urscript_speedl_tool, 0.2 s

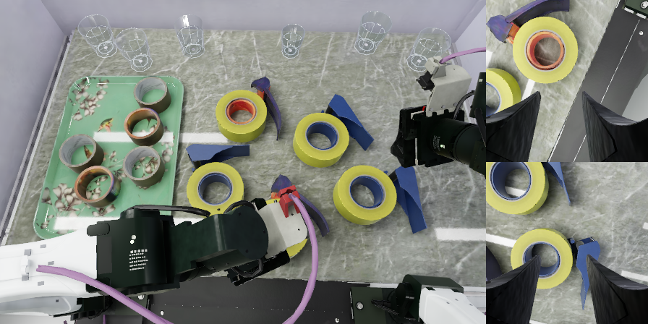R 302 546 273, -15 75 64, 97 0 23, 50. L 20 549 88, 65 71 25, 35 1 -94, 46. Camera 731, -1 92 40, 100 2 0

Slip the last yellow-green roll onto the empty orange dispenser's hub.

halt
